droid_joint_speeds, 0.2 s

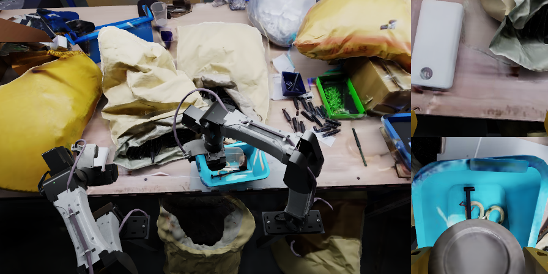R joints 54 105 96 -80 -1 -46, 198 -31 158, -1 2 -100, 98 19 0, 61. L joints 33 39 41 -65 16 26, 162 363 148, 52 2 -85, 6 -100 1, 93. Camera -163 -10 926, 50 0 -87, -3 -100 -2

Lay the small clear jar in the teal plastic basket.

[0.00, -0.01, -0.01, 0.00, -0.01, 0.00, 0.78, 1.02, 0.39, -0.18, 0.20, 0.44, 1.05, 0.00]
